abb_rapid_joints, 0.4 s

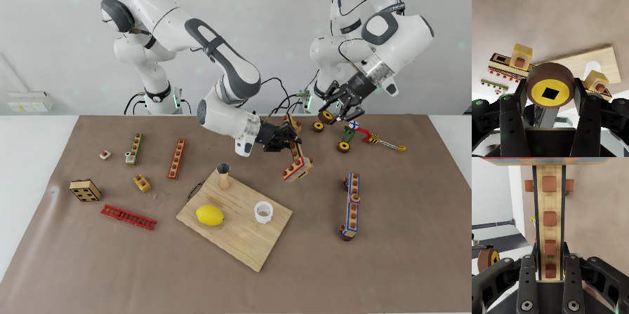R joints 5 21 41 -110 71 146 -21, 466 159 181, -6 87 -49, 3 -49 -87, 32. L joints -2 -34 -4 -146 -45 119 -102, 412 257 256, 18 -59 -79, 89 44 -13, 52. Camera 1043 -50 897, -59 1 -81, 1 100 1
T_ROB_R: MoveAbsJ [4.5,21.2,40.5,-110.3,71.5,146.3,-20.7], vmax, fine, tool0;
T_ROB_R: g_MoveTo 32.1;
T_ROB_L: MoveAbsJ [-2.2,-34.2,-4.3,-146.5,-44.6,119.0,-101.7], vmax, fine, tool0;
T_ROB_L: g_MoveTo 51.9;

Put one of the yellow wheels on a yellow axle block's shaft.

T_ROB_R: g_MoveTo 0.2;
T_ROB_L: MoveAbsJ [-4.4,-10.0,-4.3,-128.4,-50.9,122.8,-99.3], vmax, fine, tool0;
T_ROB_L: g_MoveTo 11.7;
